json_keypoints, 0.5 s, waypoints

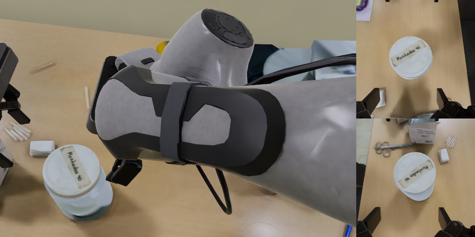R 378 104 215, 0 42 -91, 100 0 0, 88. L 379 278 214, 0 -42 -91, -100 -1 1, 88. Camera 4 -5 857, 59 1 -81, 11 -99 6
{"right": {"points": [377.9, 53.6, 323.9, 323.4, 103.8, 215.1, 431.8, 104.1, 214.9]}, "left": {"points": [379.5, 328.3, 323.1, 325.3, 277.7, 214.4, 433.3, 278.5, 213.9]}}

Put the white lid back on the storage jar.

{"right": {"points": [377.9, 56.0, 323.1, 323.2, 106.9, 214.7, 431.5, 107.6, 214.4]}, "left": {"points": [378.7, 329.1, 321.8, 324.6, 277.9, 213.3, 432.8, 278.4, 213.0]}}
